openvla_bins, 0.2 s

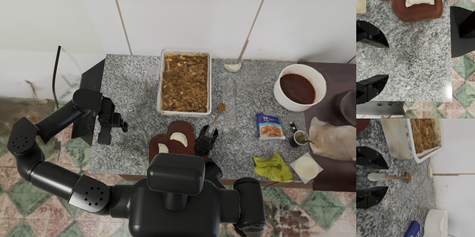R 178 58 1396, 41 -64 65, 89 42 -15, 38. L -297 52 1271, -1 35 94, -100 -7 1, 61. Camera 1356, 1 -36 -93

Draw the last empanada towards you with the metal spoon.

127 130 132 128 128 128 90 128 128 128 128 128 128 149
